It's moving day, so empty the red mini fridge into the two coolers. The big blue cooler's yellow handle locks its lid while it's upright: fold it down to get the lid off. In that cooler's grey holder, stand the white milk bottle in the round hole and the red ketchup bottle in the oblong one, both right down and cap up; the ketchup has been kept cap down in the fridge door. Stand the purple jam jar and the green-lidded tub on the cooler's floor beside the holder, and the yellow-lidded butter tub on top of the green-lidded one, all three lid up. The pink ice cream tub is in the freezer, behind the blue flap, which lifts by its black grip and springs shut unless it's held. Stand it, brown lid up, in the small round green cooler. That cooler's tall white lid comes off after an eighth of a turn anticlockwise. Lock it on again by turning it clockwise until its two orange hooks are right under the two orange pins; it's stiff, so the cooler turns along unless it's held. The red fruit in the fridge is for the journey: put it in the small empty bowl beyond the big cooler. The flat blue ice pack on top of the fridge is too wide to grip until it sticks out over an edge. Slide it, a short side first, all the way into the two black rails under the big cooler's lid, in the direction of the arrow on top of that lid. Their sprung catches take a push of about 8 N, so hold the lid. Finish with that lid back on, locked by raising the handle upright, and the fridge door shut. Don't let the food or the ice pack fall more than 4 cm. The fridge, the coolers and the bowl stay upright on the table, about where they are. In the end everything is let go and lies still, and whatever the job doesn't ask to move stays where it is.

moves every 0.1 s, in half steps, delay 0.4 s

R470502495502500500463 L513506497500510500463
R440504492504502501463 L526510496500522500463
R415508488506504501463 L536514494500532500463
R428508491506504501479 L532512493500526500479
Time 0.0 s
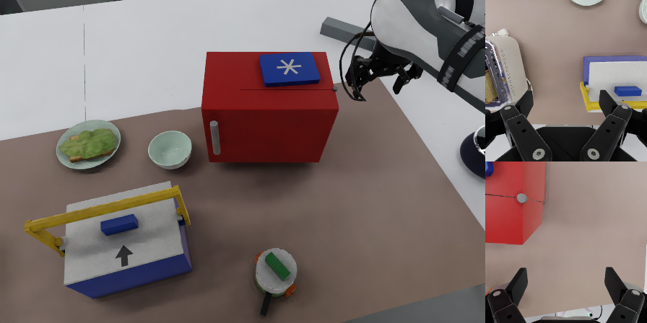C556 R575626377506600503599493510088e603574261 L378617326499600499597502524088e407574214

R425510494506504501495 L537510491502528500495
R425512496507504504500 L540510487502532500500
R414512498507506504500 L545510484504536501500
R435512499508504502500 L537506482504528499500
R428512499508504502500 L538506480504528499500
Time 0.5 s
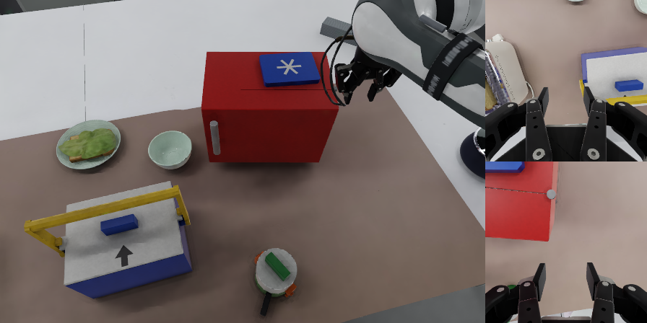C556 R563627374506600504599494510050e601574261 L382619326499600498599501512050e407574213

R426510501508506502500 L540508479504532499500
R414512500508506502500 L546510480502536499500
R434510502508504502500 L539508483502528499500
R431508506508504500500 L541508483502528499500
R426506509508506500500 L543508484504532499500
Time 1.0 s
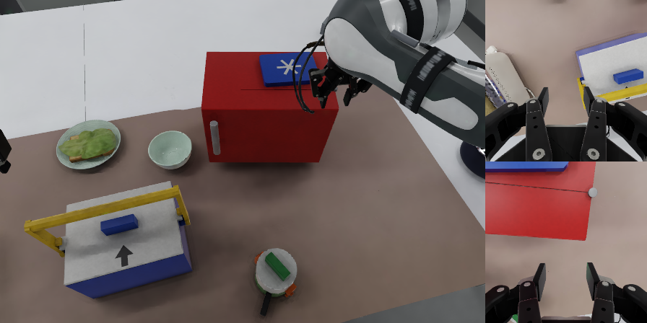C556 R549628373504600507600496508050e599574262 L388622326498600498600501495050e409574211

R411506509510506500500 L547510483505536497500
R429502512508504500500 L541506483505528497500
R424502515508504500500 L542508481505528497500
R420502518508504502500 L544508482503532497500
R407504517510506502500 L550510481503536497500
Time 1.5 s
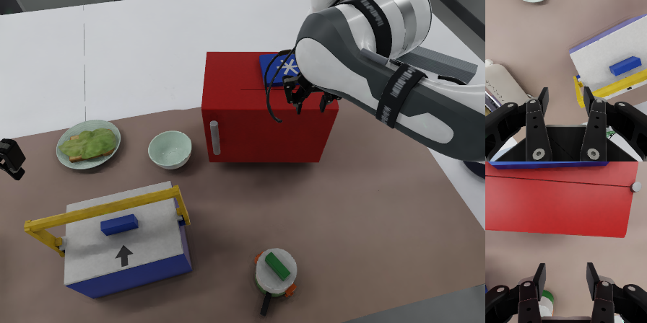C556 R535631370503600509600497506050e596575263 L394624325498600498597501477050e410573209

R426502517508504502500 L541506483503528497500
R424504517508504502500 L541508483505528497500
R419504520510504502500 L544508482505532497500
R407504519510506502500 L548510481505536497500
R424502517508506502500 L542506481505528497500
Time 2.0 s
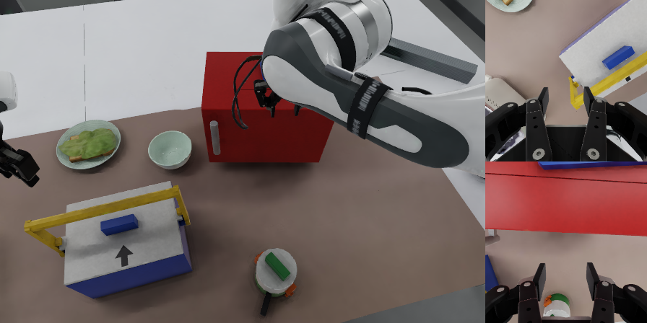C556 R521632369502599512600497505050e592577267 L400627324498600498592501460050e411573207

R418502517508504502500 L542506481503528497500
R415502521507504504500 L544508482503532497500
R405504520509506504500 L548510481503536497500
R423502519507506504500 L541508483505528497500
R420504518508506502500 L542508481505528497500
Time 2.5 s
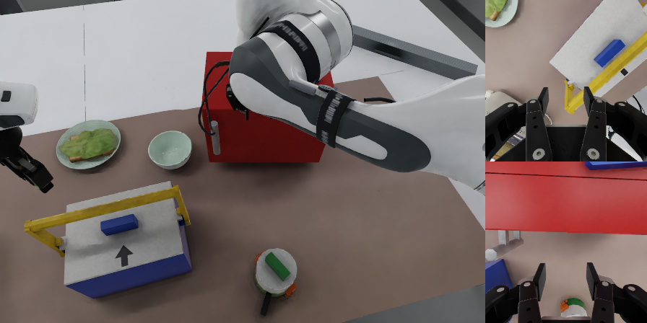C556 R507634369502599515600498504050e587580272 L406629323498600498584501445050e412573205

R415504519508504502500 L544508482505530497500
R403504518508506502500 L548508481503536495500
R424502515506504501500 L540506481503528495500
R451500515 L548508481503534497500
R478496515 L556512481503542497500
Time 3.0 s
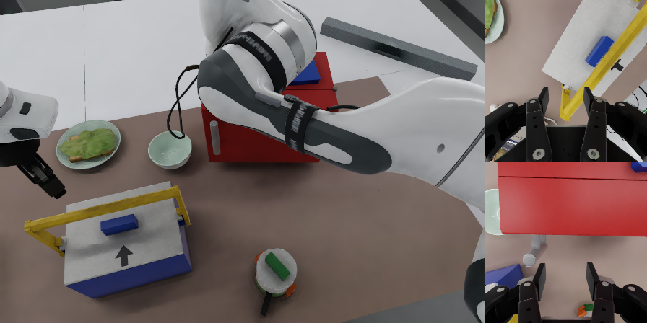C556 R493636370501598519600499502050e580585277 L412632322498600498573501431050e413572204

R494492515 L563514478503548497500
R500490510 L563516478505546495500
R500490508 L553512478505540495500
R499494506 L536506480505528495500
R497498503 L529502480503522497500
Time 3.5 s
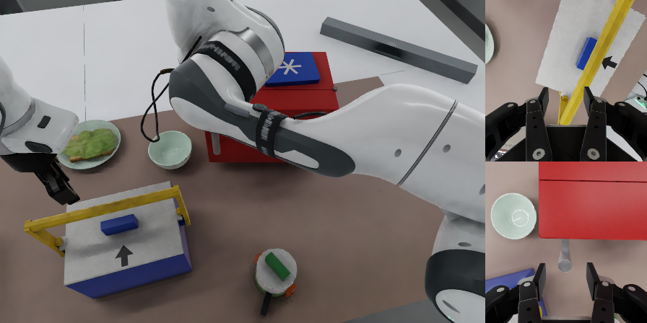C556 R484637371500598520600500502050e574590280 L420635321498600498556499417050e414572203

R496502501 L527500482503520497500
R498504501 L529500484503522497500
L530502485503522497500
L530502485503520495500
L530502485505520495500
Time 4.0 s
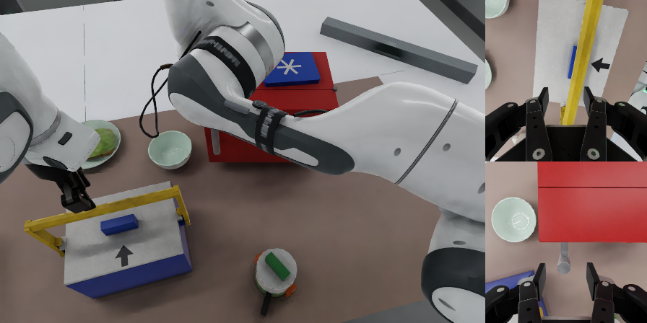C556 R484636372500598521600499500050e574591281 L426637319498600498540499409050e414572201

L526502486505516495500
L520498486505512497500
L516496485503508497500
L512494486503506497500
L510494486503506497500
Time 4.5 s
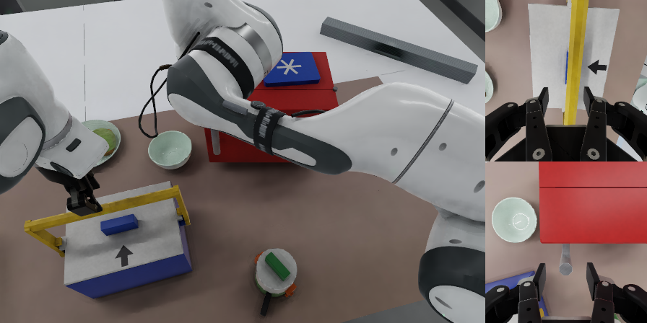C556 R484636372500598521600500500050e573591281 L430639319498600498531499405050e415572201

L510494486503506497500
L510494486503506497500
L509494488503504497500
L506494491
L501498494
hold
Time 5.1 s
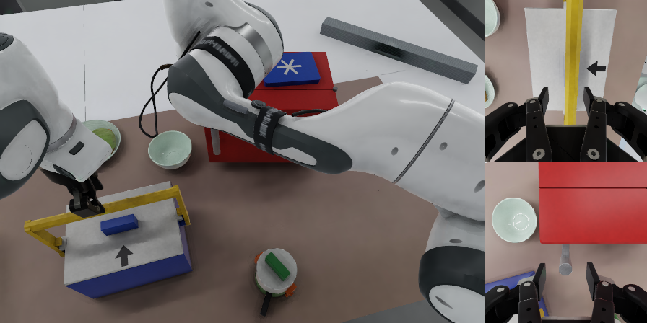C556 R484636372500598521600500500050e573591281 L431639318499600499528499404050e415572200

hold
L499502504
L499500504
L501500504
L501500504
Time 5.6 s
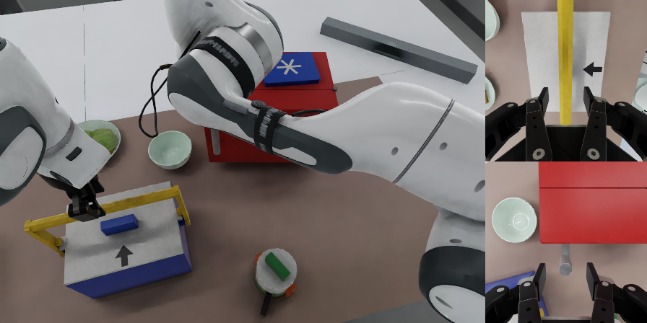C556 R484636372500598521600500500050e573591281 L432638317500600500527500404050e415572198

L501500504
L501500504
L501500504
R501526496 L501520504
R501552496 L503540503
R501574496 L504560501
R501586496 L504572499
R503562497 L502554499
